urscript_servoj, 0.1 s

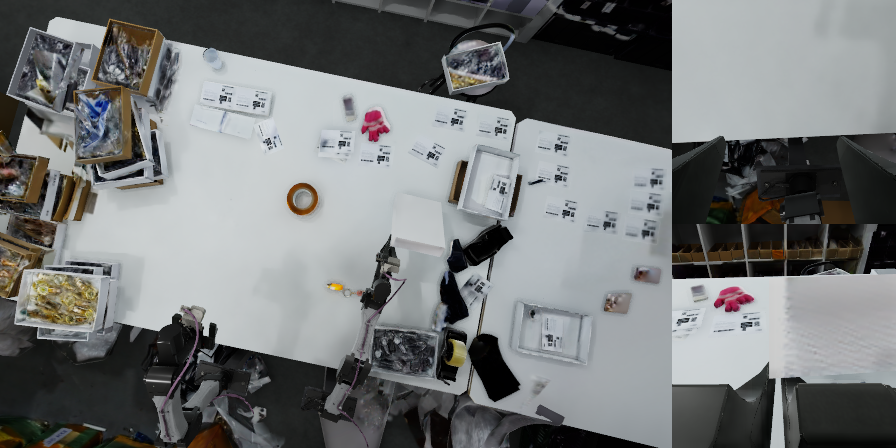R joints -7 145 117 36 -5 1, 724 -296 206, 99 -2 14, -2 -100 0, 4. L joints 11 86 111 -87 6 10, 280 272 307, 48 -2 -88, -2 -100 1, 87. Camera 658 -103 1503, 5 2 -100, 23 -97 0
servoj([-0.1149, 2.5361, 2.0467, 0.6330, -0.0908, 0.0164]) # right
rq_move(243) # right
servoj([0.1914, 1.5007, 1.9413, -1.5176, 0.1117, 0.1808]) # left
rq_move(0) # left

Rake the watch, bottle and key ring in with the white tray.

servoj([-0.1307, 2.5844, 2.1115, 0.6221, -0.1071, 0.0191]) # right
rq_move(255) # right
